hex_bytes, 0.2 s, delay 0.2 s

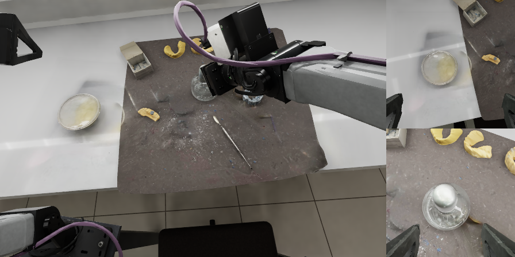R 28 442 357, -34 73 59, 87 -1 50, 54. L -320 258 272, 7 89 46, 99 0 -15, 90. Camera 566, -6 90 42, 100 7 0

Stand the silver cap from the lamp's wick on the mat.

7FD80480480080080066D800800800800800800000
